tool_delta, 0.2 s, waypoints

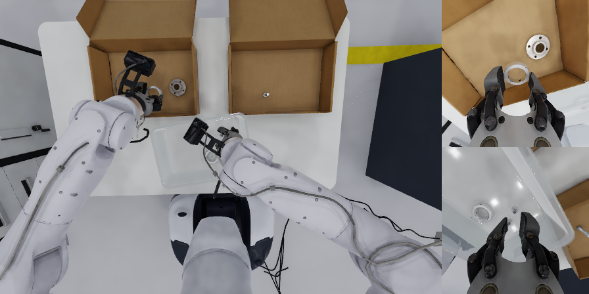R 7 637 -95, -21 97 13, 52 0 85, 22. L -203 638 37, 12 94 31, 93 0 -36, 47. Camera 710, 1 98 -19, 100 -1 0

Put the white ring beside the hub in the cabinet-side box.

R500499502500500500500 L500501501500500500454
